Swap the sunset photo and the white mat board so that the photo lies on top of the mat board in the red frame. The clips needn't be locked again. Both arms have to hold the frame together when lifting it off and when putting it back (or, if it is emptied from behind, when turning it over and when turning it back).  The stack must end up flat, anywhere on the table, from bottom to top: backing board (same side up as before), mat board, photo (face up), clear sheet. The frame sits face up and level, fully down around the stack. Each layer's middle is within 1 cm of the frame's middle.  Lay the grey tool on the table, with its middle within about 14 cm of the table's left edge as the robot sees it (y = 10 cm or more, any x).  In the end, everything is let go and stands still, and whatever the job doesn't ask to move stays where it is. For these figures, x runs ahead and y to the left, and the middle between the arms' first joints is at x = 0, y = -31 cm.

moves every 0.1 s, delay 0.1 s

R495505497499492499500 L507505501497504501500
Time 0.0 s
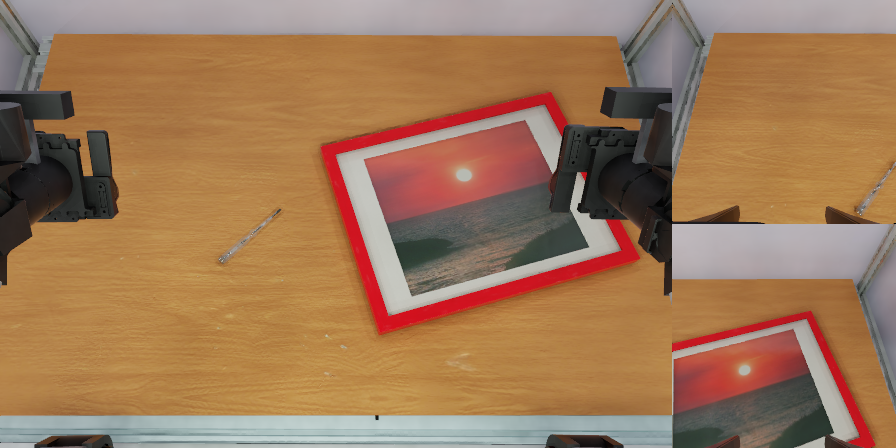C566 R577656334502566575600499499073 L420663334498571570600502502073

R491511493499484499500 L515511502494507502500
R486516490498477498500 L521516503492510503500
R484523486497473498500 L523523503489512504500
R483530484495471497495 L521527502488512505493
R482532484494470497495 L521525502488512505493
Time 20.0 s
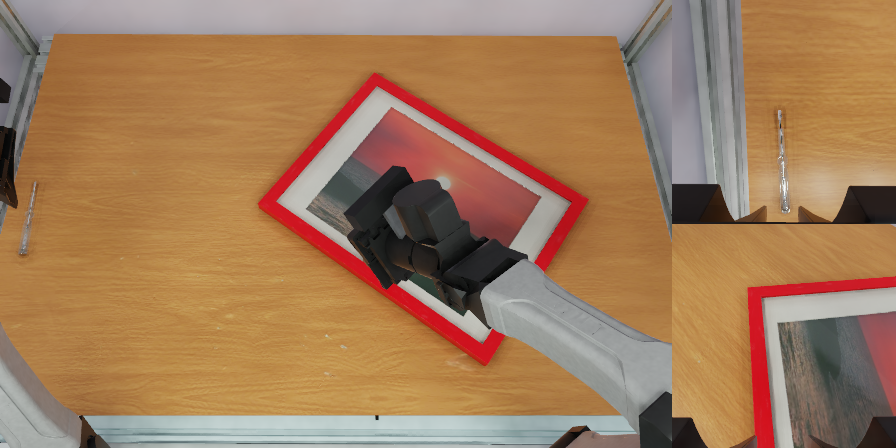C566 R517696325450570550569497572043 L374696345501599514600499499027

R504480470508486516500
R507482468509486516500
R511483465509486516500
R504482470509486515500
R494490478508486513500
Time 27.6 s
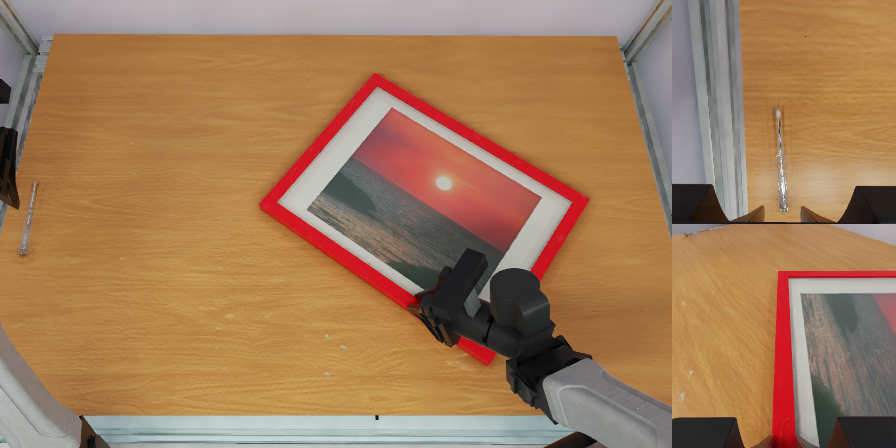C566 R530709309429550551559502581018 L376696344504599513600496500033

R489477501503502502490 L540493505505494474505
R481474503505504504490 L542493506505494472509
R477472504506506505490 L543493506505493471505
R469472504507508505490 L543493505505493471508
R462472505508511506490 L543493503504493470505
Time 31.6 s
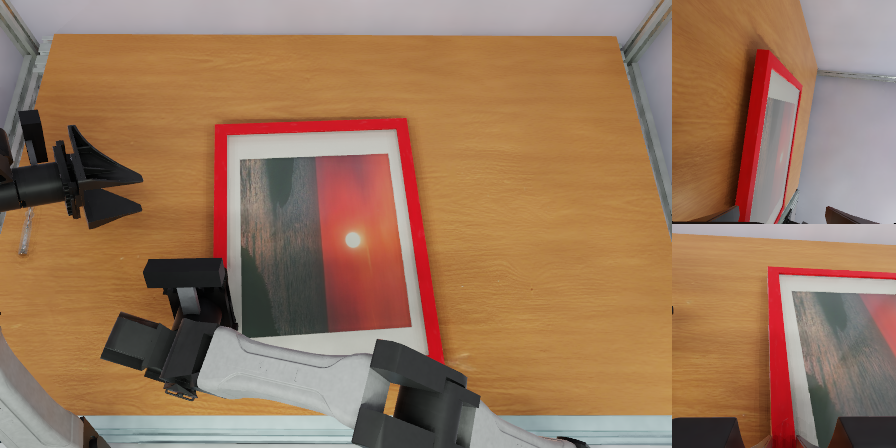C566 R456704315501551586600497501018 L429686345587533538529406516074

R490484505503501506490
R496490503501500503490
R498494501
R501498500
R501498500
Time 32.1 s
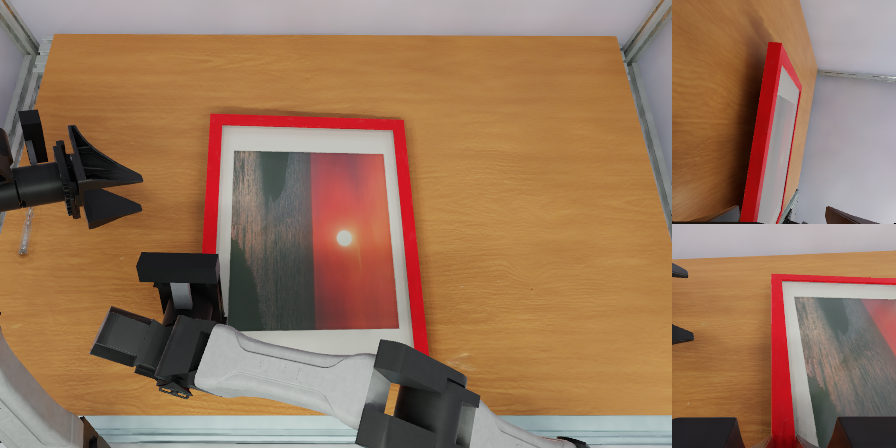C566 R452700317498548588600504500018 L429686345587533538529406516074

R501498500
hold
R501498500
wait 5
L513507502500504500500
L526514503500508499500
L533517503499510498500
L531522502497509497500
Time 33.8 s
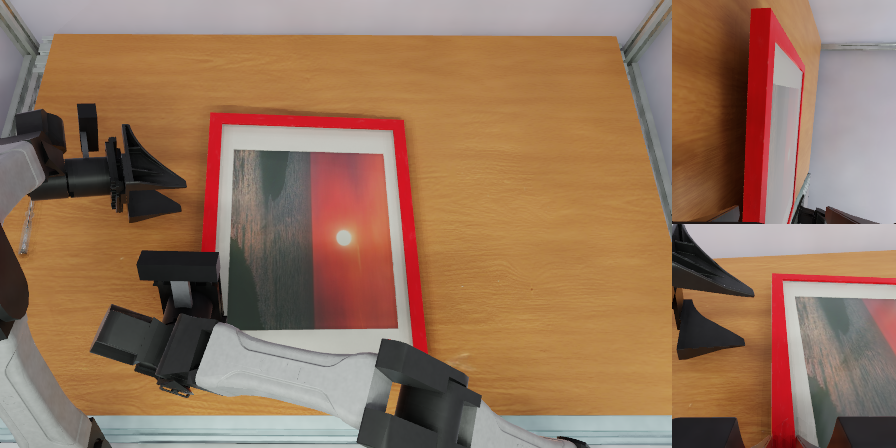C566 R452699317498548588600505500018 L443692347591533526532406507074

L503520500495501496500
L501521500495500496500
L501520500496500496500
L502520498496500496500
L502521497495500496500
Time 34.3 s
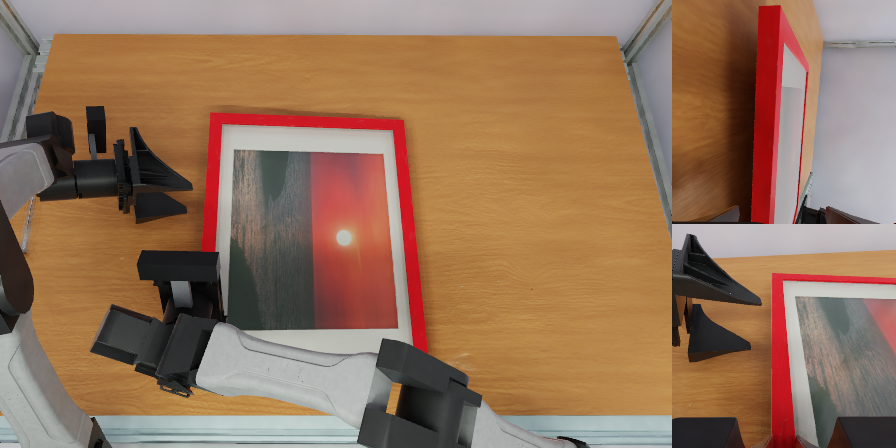C566 R452699317498548588600505500018 L444695347591533525533406506074

L502519497494500496500
L502515497494500496500
L502513497495501496500
L502512497495501496500
L502512498495501496500
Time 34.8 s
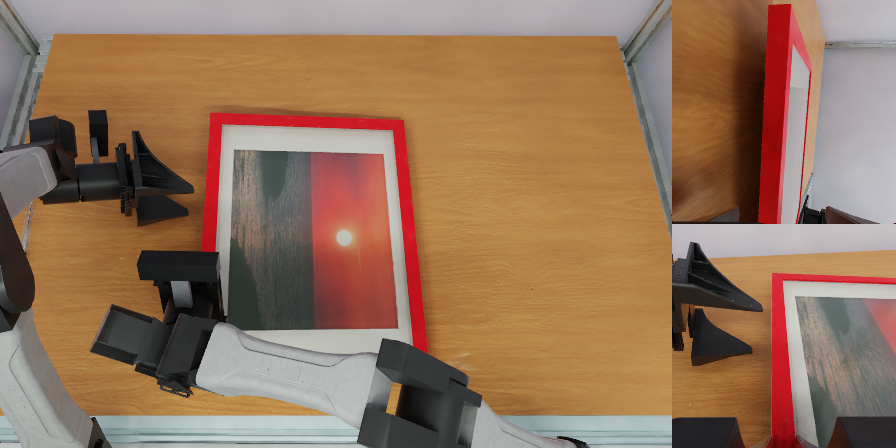C566 R452700317498548588600505500018 L444697347591533525532406507074

L502512498496500496500
L501508500498500497500
L501502500
hold
L508500500
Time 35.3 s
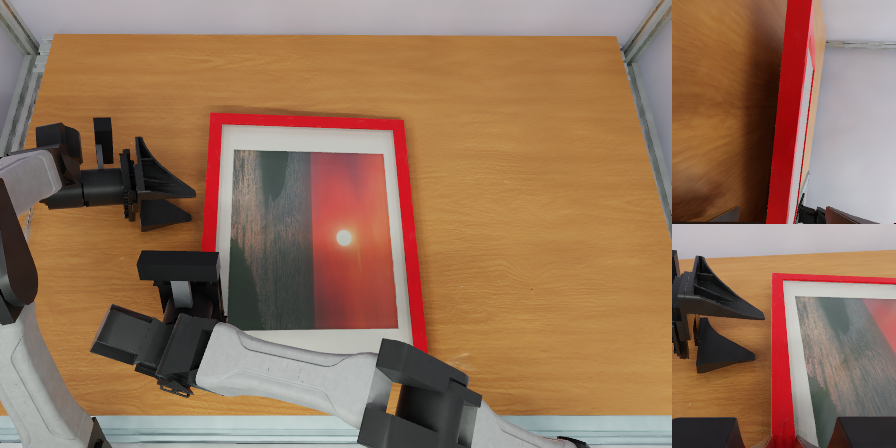C566 R452700317498548588600505500018 L445700346592531524530405510074

L515499501
L522497499497500500500
L524492497495500499500
L521488499496499500500
L517485500497498501500
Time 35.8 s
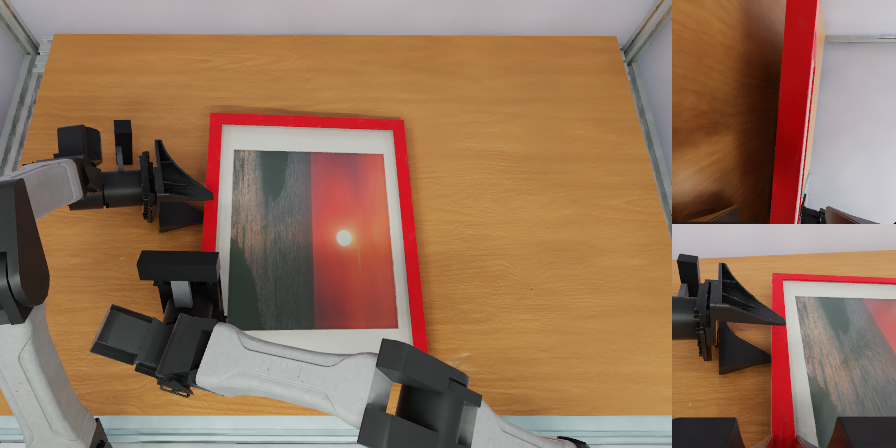C566 R452700317498548588600505500018 L452703347593530522529405508074

L515485500498498501500
L509487500498497502500
L506487501499497502500
L504487503500497503500
L506487503501497503500
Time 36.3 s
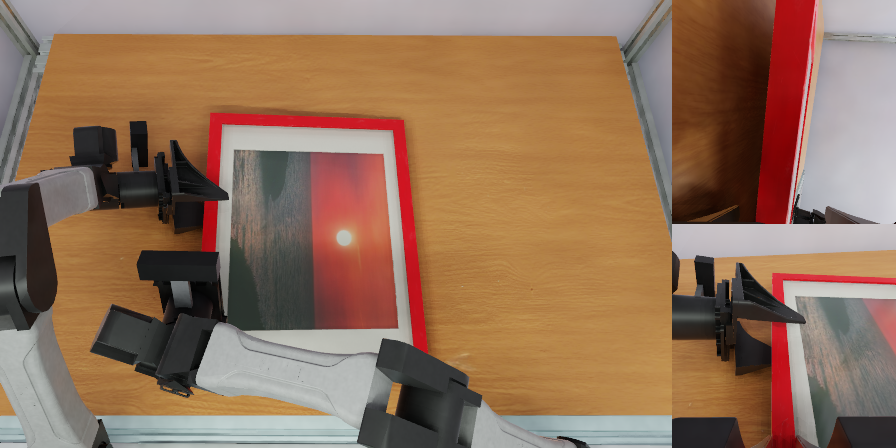C566 R452700317498548588600505500018 L457702346593529521527404512073

L507487503502498503500
L508487503501498503500
L505488503502497503500
L502489503502497503500
L499489502501497503500
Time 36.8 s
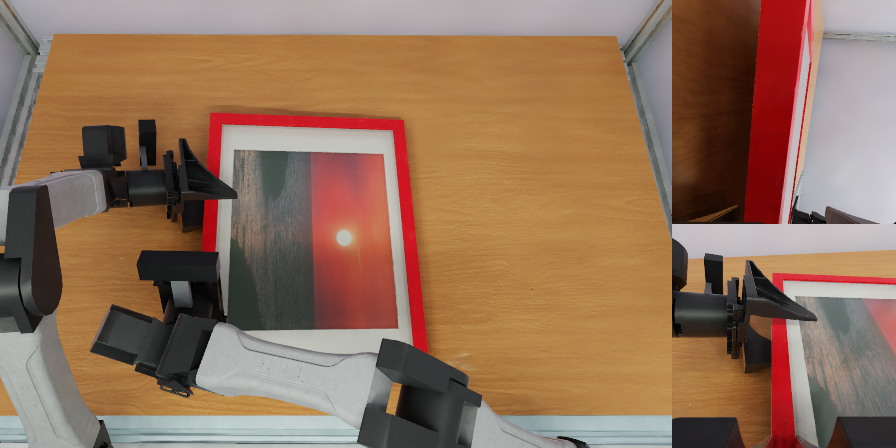C566 R452700317498548588600505500018 L461701347594529521527404512073

L498489503502497503500
L498489503503498504500
L498489503503498504500
L498490503503498503500
L499494503503499502500
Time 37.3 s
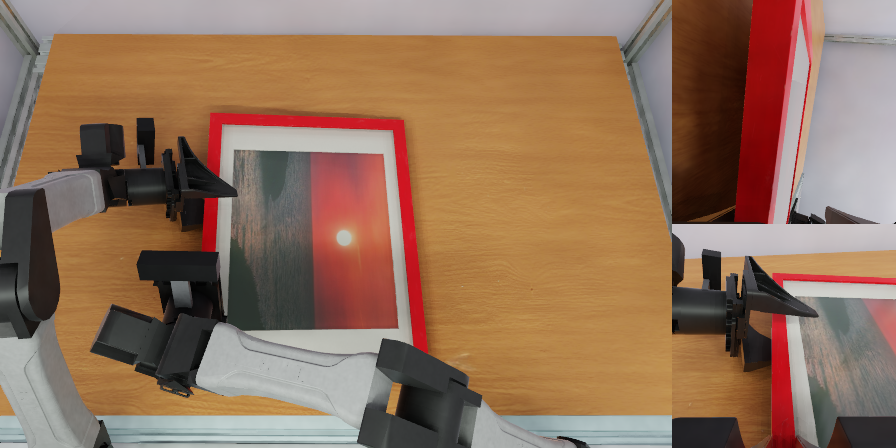C566 R452699317498548588600505500018 L460700347593530522528405512074

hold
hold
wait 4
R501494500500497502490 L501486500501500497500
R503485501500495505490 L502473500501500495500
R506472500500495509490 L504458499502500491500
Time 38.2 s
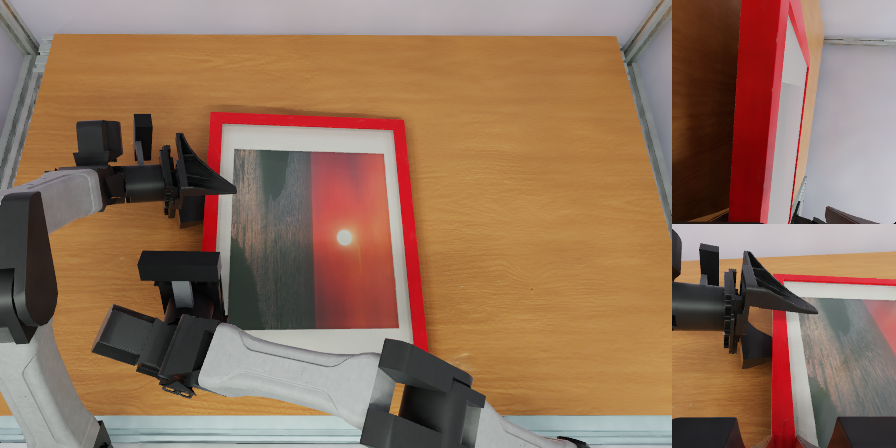C566 R453698317496547588600506501018 L460698347592531524529405511074

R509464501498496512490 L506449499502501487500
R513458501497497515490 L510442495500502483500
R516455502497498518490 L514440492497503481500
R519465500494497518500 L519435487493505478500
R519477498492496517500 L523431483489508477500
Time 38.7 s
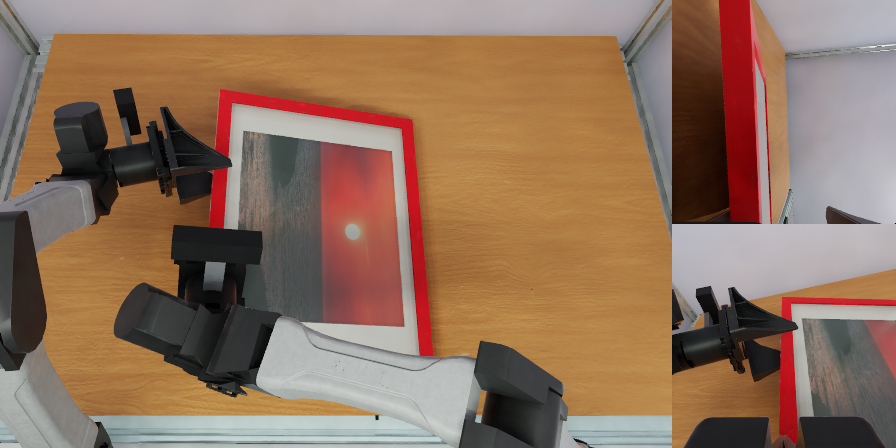C566 R460674318486540591596528503000 L462681352593515533518402493075

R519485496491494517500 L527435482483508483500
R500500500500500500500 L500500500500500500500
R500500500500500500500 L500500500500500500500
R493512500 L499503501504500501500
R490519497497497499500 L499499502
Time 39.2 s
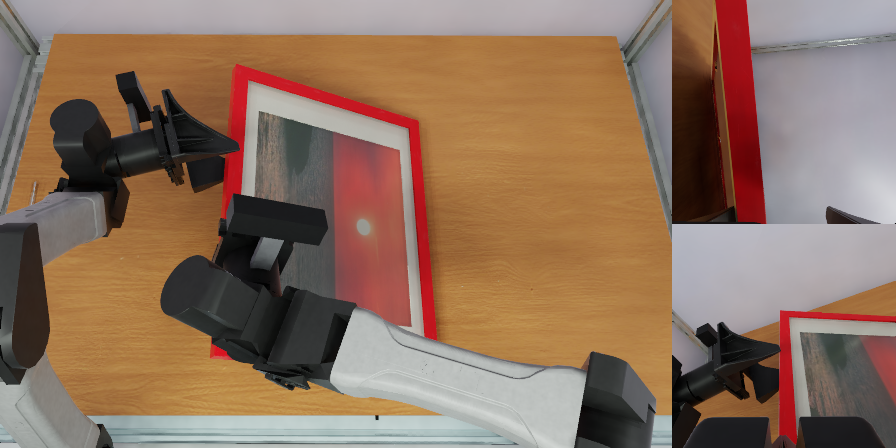C566 R469658321485534593592540500000 L468668350595503530506401491075

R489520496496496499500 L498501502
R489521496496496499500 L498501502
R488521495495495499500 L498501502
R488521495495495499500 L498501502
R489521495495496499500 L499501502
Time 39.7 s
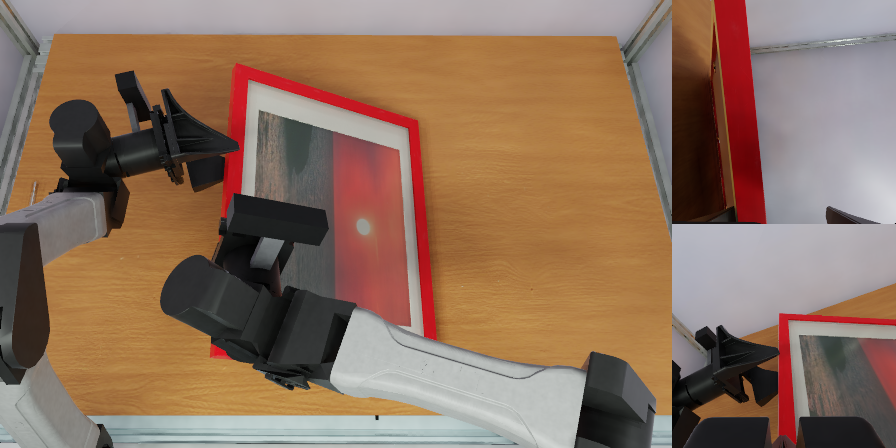C566 R469658321485534593592540500000 L468668350595502530506401491075

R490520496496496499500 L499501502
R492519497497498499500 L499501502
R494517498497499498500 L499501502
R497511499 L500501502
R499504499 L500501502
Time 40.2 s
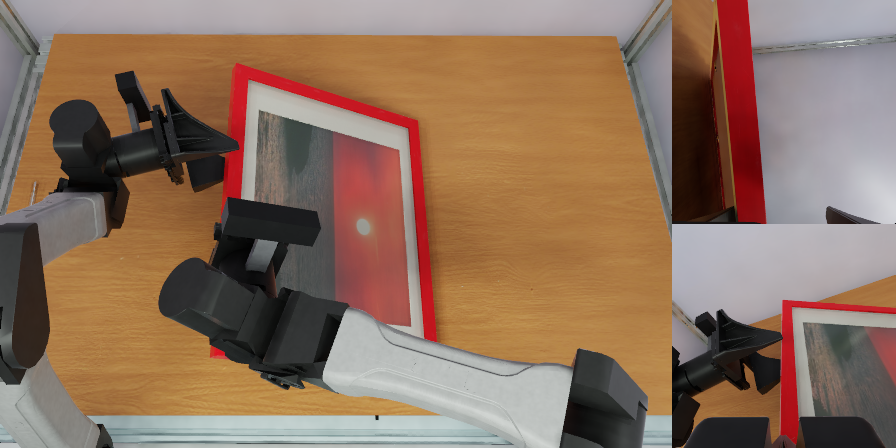C566 R467663320482537591592539502000 L468668350595503530505400492075

R499497499
R500496500
R500496500 L500498501
R500496500 L500498501
R500496500 L500498501
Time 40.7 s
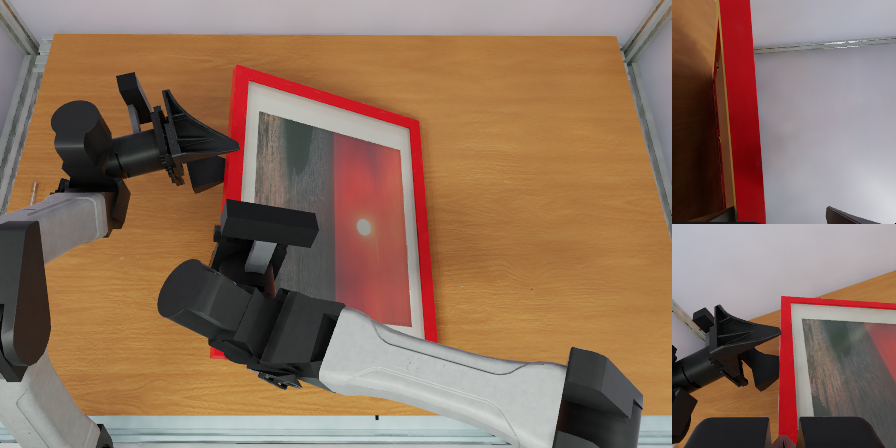C566 R467664320482538591592538502000 L468669350595503530505400493075

R498502500499499500515 L500497501
R497509500497498499515 L500497501
R497515500495497499527 L500498500
R496520500494497498512
R496522501493497498522
R496524501493497498513
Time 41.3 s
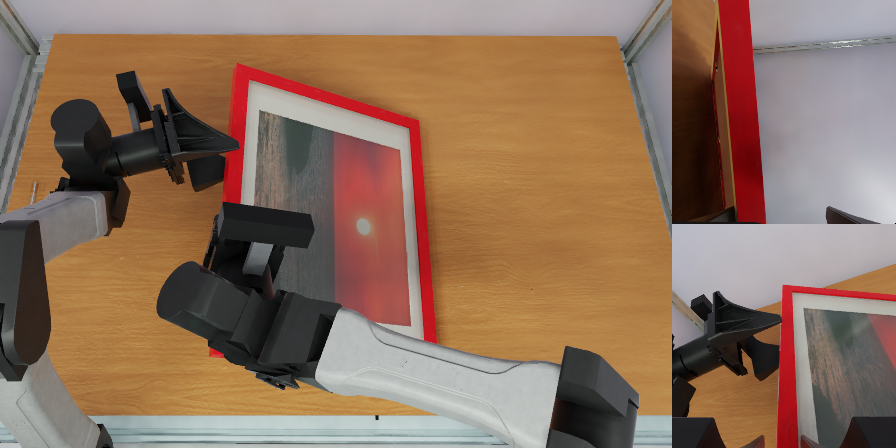C566 R466668318481542589593537503033 L468668350595503530505400492075

R495521502494497499510
R496518504496499500500
R498513505
R498514506
R497517506
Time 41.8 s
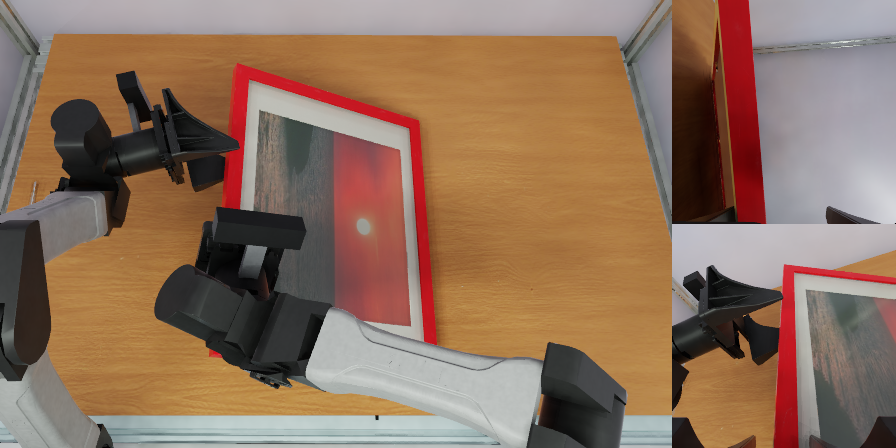C566 R464672317479546586593536504045 L468668350595503530505400492075

R496519505
R496521505 L500498499
R495523504 L501498498
R495525503497500499500 L501498497
R496524503497499498500 L501498497
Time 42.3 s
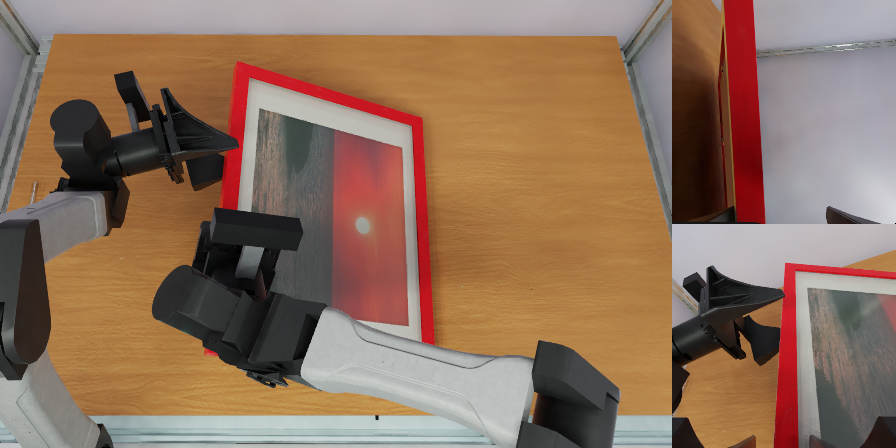C566 R463674318479545587593537504045 L468669351595503531506401492075

R498521503497499498500 L500497497
R500519503497499498500 L500498497
R500518502497499498500 L500498497
R500518502497499498500 L500498497
R500518502497499498500 L500498497
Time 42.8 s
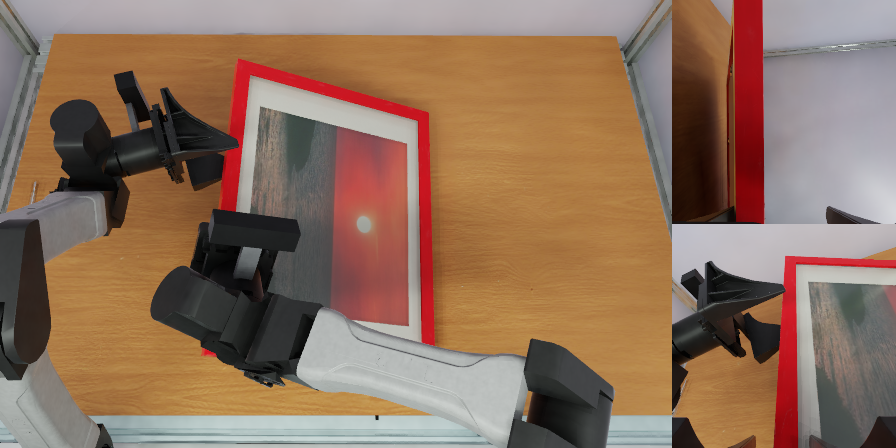C566 R462675318478545587593537504045 L468669351595503532506401492075

R501517502498500498500 L501498497
R503515502498500498500 L500498497
R504513502498500497500 L500498498
R505511502498501497500 L500498498
R505509503499501497500 L500498499
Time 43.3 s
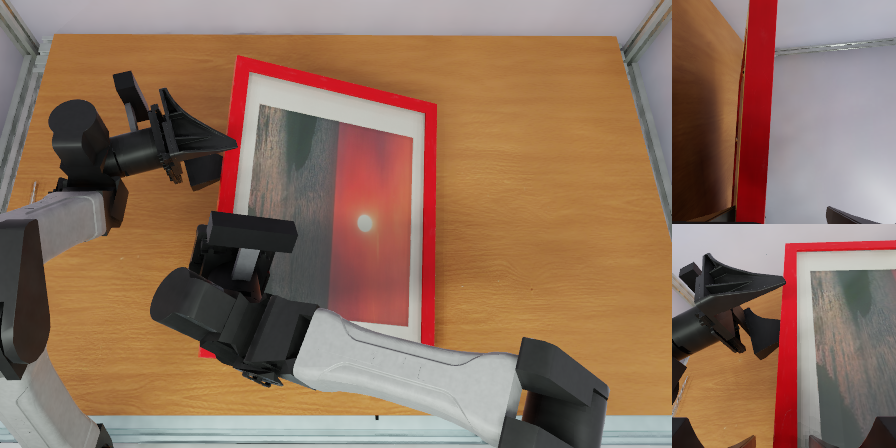C566 R461677318477546586592538504045 L467669351595503531506401491075

R506507503 L501498499
R506505502 L501498500
R506503503 L500498500
R506502503 L500498501
R506502503
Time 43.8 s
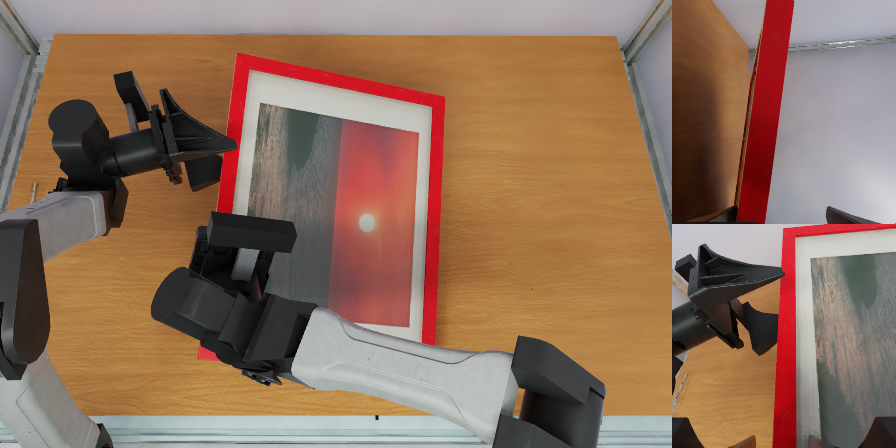C566 R460679318476548585592538504045 L467669350595503530505401491075

R505502503
R505501503
R504500503
R504500502
R503500502
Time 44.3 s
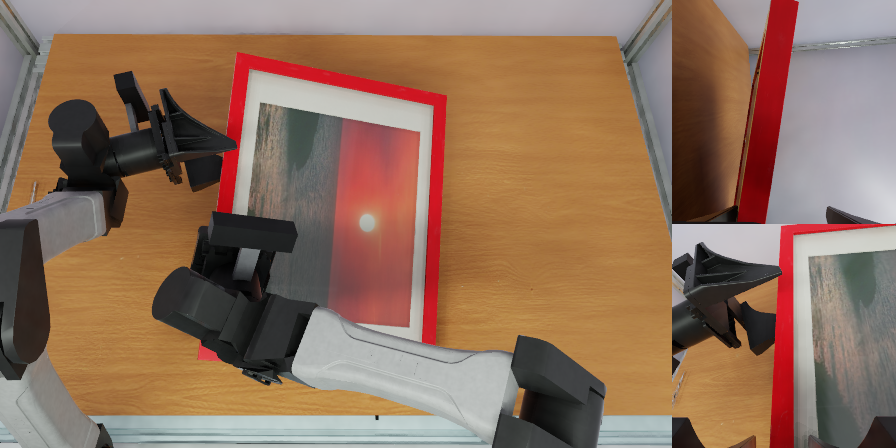C566 R461679318477548585593538504045 L467669350595503530505400492075

R503500502
R503500502
R502500502
R502499502
R502499502
R502499502
R501499501
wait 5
R502497502
R503495502
R504493503502501500500
R504491503
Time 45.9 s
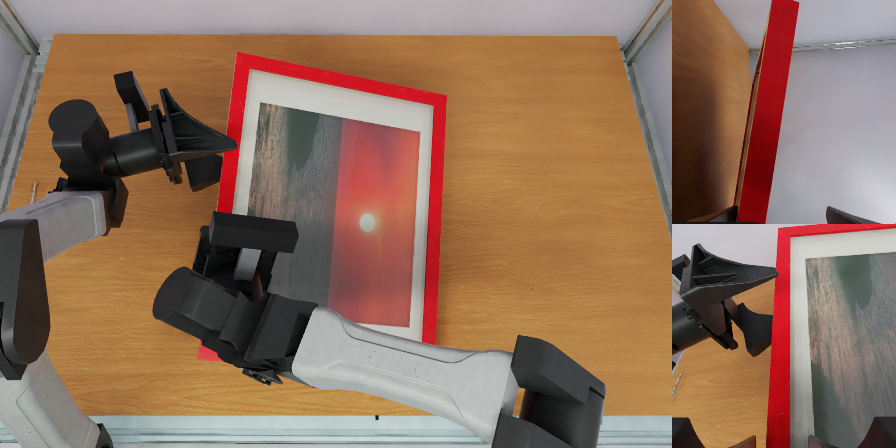C566 R462679318478548585593537503045 L467669350595503530505400492075

R505489503
R504486503503501501500
R505484503503502501500
R506482503503502501500
R505480503503501502500
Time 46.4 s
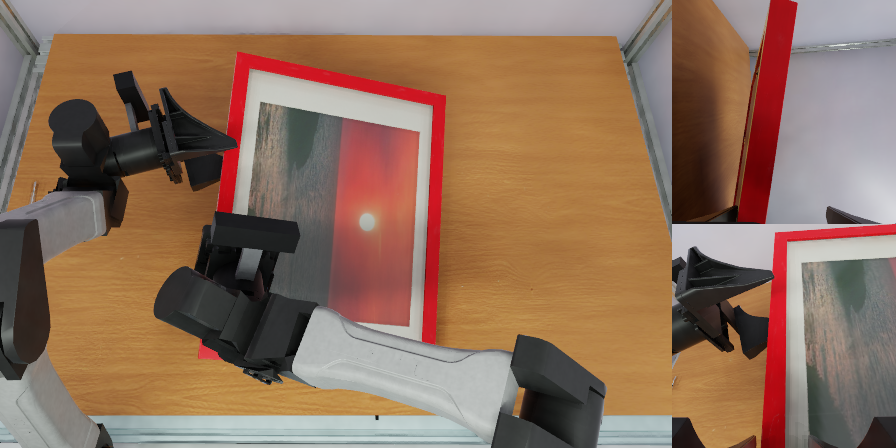C566 R463679319481547586594535502045 L467669351595503531505400492075

R503478503503501503500
R503479502503501503500
R502480502502500503500 L500499498
R501481501502500504500 L500499498
R500483500502499504500 L500500498
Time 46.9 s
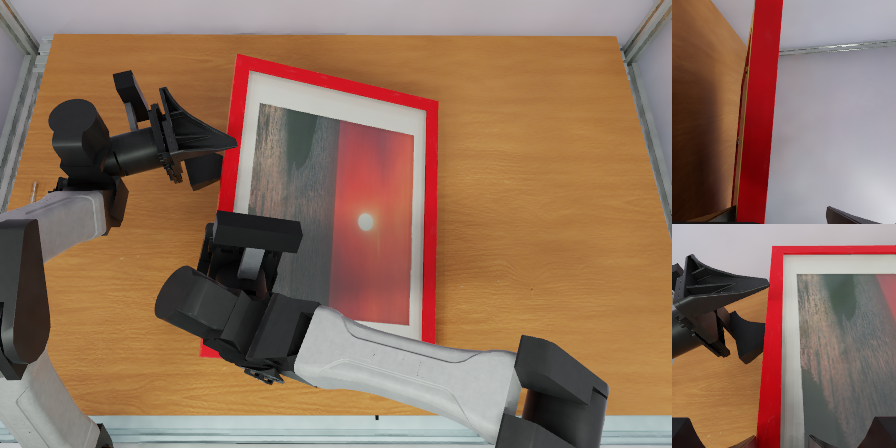C566 R464678320483546587594534501045 L467669351595503531506400492075

R499484500501499504500 L500500498
R499484500501499504500 L500499498
R499485500501499503500 L500499498
R499484500501499504500 L500499498
R499485500501499504500 L501500498
R499485500501499503500 L501500498
R499485500501499503500 L500500498
R499485500501499504500 L500500498
R499485500501499504500 L500500498
R499485500501499503500 L500500498
R498483500501499504500 L500500498
R497481500501499505500 L500500498
R497479500501499505500 L500500498
R496477500501499505500 L500500498
R495475500501499506500 L500500498
R493472501502499507500 L500500498
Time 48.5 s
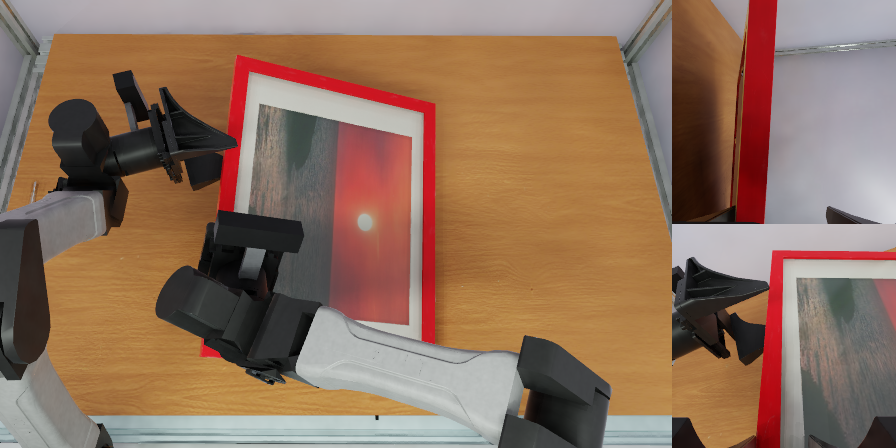C566 R465678320483545587594534501045 L467669351595503531506400492075

R493470501502498508500
R493469501502498508500
R493470500502498507500
R493470500502499508500
R492471501502499508500
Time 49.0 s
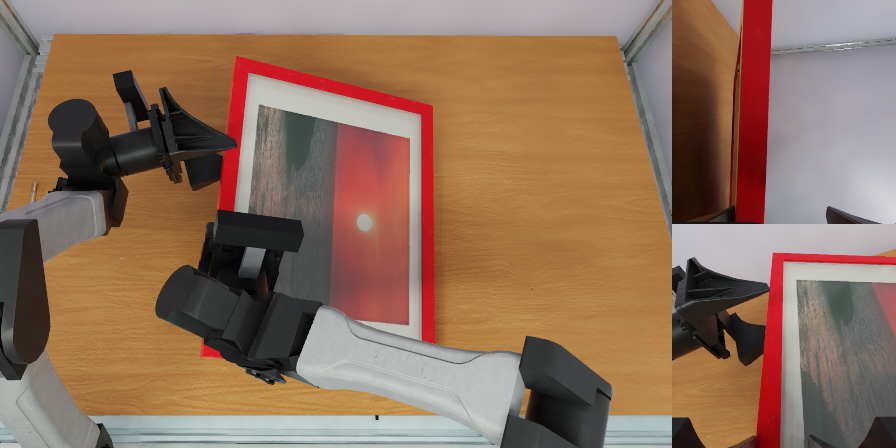C566 R465677320483545587594533501045 L467669351595503531505401492075

R492471501502499508500
R492471501502499508500
R492471501502499508500
R492471501502499508500
R492471501502499508500
R492471501502499508500
R492471501502499508500
R492471501502499508500
R492471501502499508500
R492471501502499508500
R500500500500500500500
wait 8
R501493500501500503500
R502488500501500505500
R503485500501500505500
R503481500500500504500
R504479501500500503500
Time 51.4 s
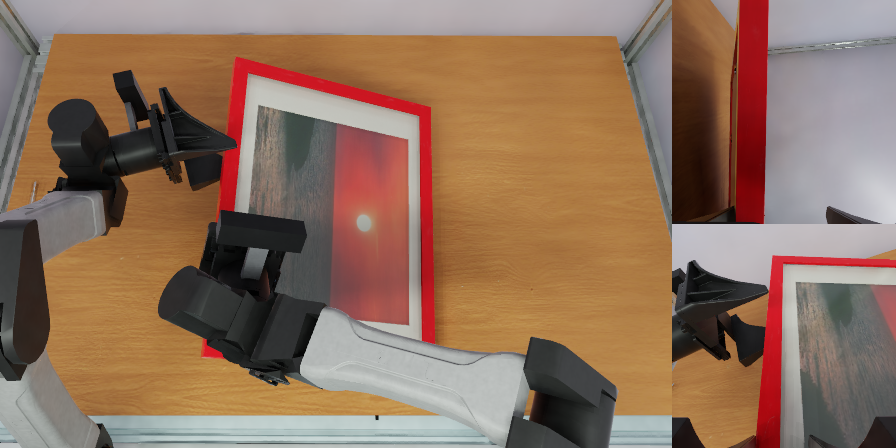C566 R465677319482545588594535501045 L467668351595502530505401491075

R503475501501499504500
R504465502501500504500 L500501502
R505456502501500504500 L500501503
R506445503502500506500 L500502503
R505436504504500508500 L499502505
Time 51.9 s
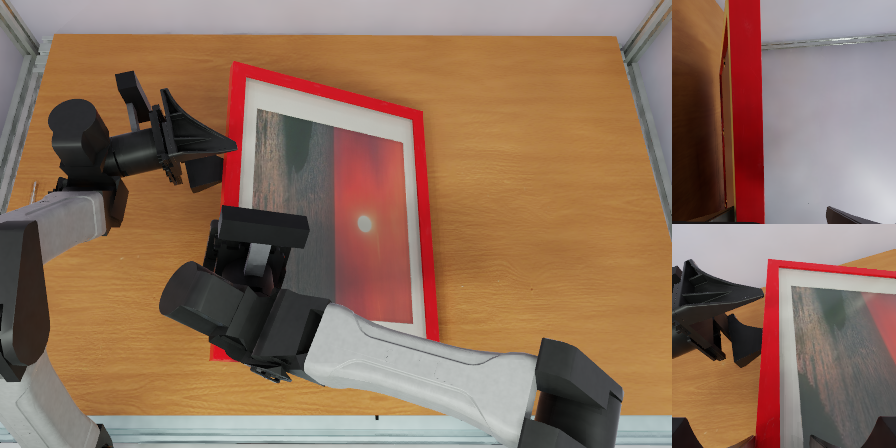C566 R468675319484548586595531501046 L468668349596502528504400493075

R501442503504500509500 L499503505
R499447502505500510500 L499505506
R497449503506500511500 L499507507
R497450503506500511500 L499507507
R496450502506500511500 L499507506
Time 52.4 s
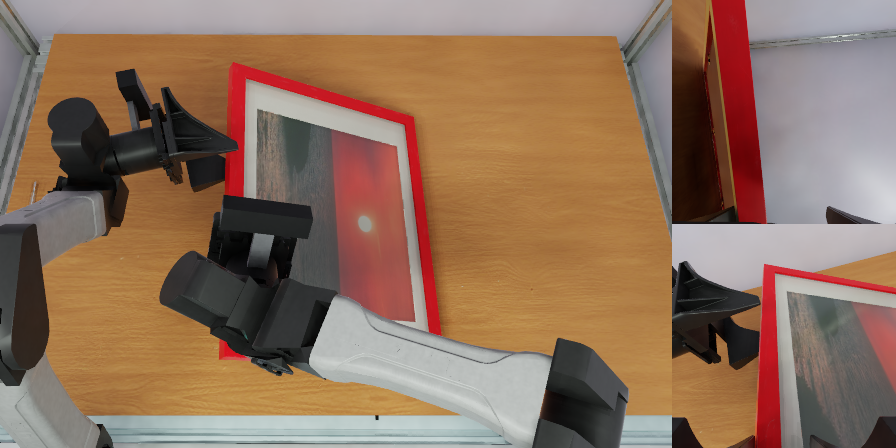C566 R470672319485550585596528500046 L468666349596502527504400491075

R496450502506500511500 L499507506
R496451502506500511500 L499507506
R494457499505499511500 L499507505
R492472494503498508500 L499506505
R491490493500498505500 L499506505
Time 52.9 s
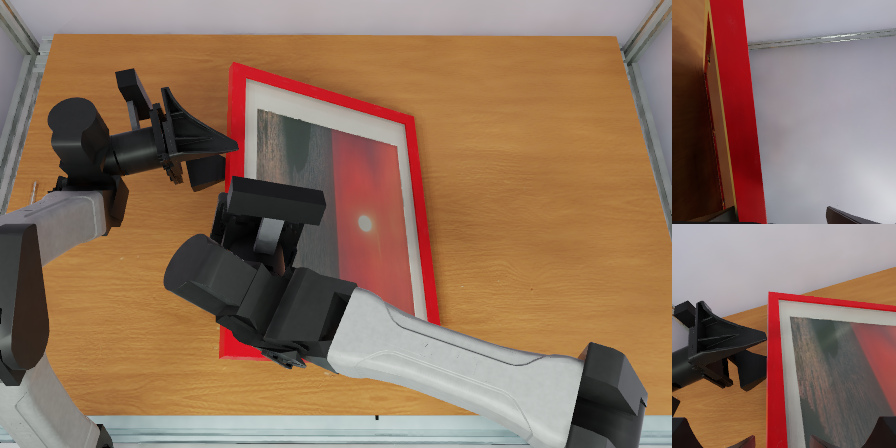C566 R471661322484545588594534500046 L468666349596502528505401490075

R493503495 L499506504
R493507495 L500506503
R493507495 L500505502
R494507495 L500504501
R495507496
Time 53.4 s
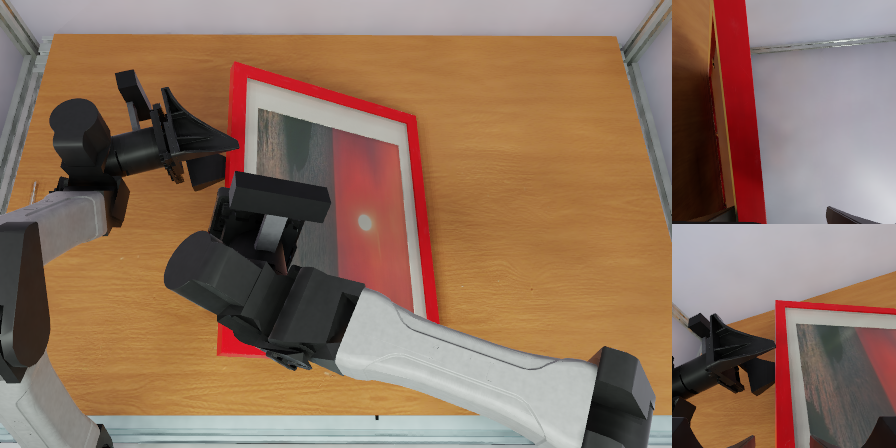C566 R470658321482543588593537501046 L468668350595502530505401491075

R496506498
R498506500
R498506500
R499505500
R499503500
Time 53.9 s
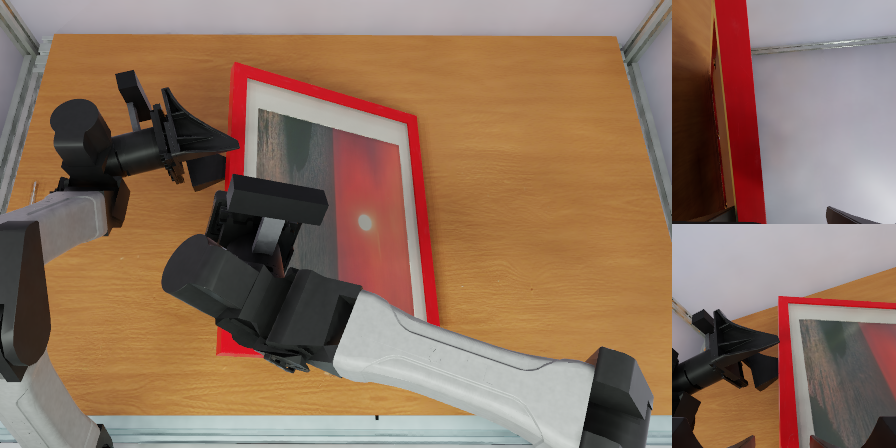C566 R469659320481544588593538501046 L468668350595502530505401491075

R500501500
hold
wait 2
R499508500501499499500
R498516501
R500518500
